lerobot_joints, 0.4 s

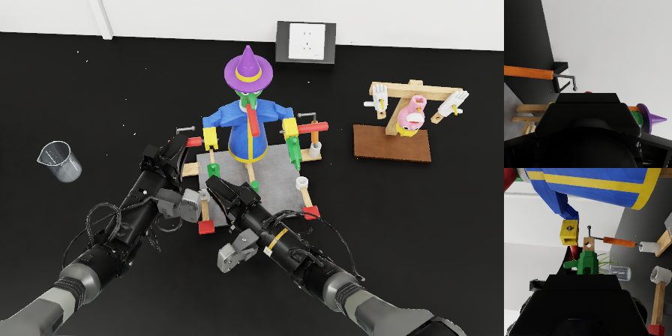R joints 30 128 -71 -21 -56 -79, 478 44 144, 69 71 11, 12 4 -99, 26. L joints -16 121 -68 14 -46 80, 545 103 179, 90 -44 0, 0 1 100, 14. Camera 135 -4 824, 49 -2 -87, -3 -100 1
{"right_j1.pos": 30.0, "right_j2.pos": 128.2, "right_j3.pos": -71.0, "right_j4.pos": -21.5, "right_j5.pos": -55.9, "right_j6.pos": -79.0, "right_grip.pos": 30, "left_j1.pos": -15.9, "left_j2.pos": 120.7, "left_j3.pos": -68.4, "left_j4.pos": 13.6, "left_j5.pos": -46.2, "left_j6.pos": 79.8, "left_grip.pos": 16}

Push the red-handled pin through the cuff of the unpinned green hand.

{"right_j1.pos": 29.3, "right_j2.pos": 129.2, "right_j3.pos": -75.1, "right_j4.pos": -23.0, "right_j5.pos": -53.2, "right_j6.pos": -77.0, "right_grip.pos": 0, "left_j1.pos": -13.6, "left_j2.pos": 119.7, "left_j3.pos": -66.4, "left_j4.pos": 16.2, "left_j5.pos": -47.6, "left_j6.pos": 78.9, "left_grip.pos": 0}
